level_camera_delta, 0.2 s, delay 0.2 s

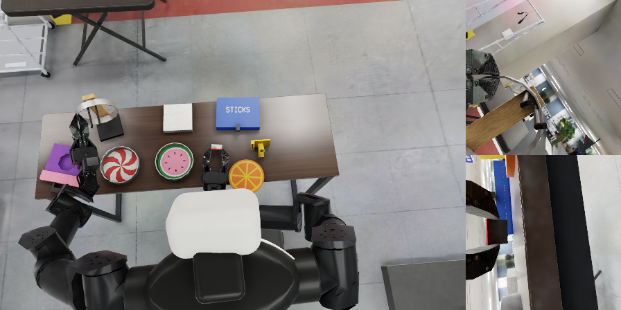R -75 1222 398, 2 35 94, -100 -5 4, 39. L -552 1100 483, -23 -17 96, 80 53 29, 3. Camera 1269, -1 95 30, 100 1 0

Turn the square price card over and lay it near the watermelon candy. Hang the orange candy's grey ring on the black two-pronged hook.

R497510501501501494461 L499498501500500500497
